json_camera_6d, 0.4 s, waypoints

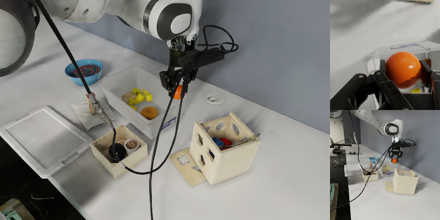R 44 -61 827, -4 75 66, -83 34 -44, 52. Camera 661, -1 -76 -64
{"arm": {"position": [0.044, -0.061, 0.827], "rotation": [0.557, 0.564, -0.610, -0.830, 0.342, -0.442], "gripper": 0.052}}

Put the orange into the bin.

{"arm": {"position": [-0.010, -0.041, 0.862], "rotation": [0.629, 0.499, -0.596, -0.777, 0.411, -0.476], "gripper": 0.012}}
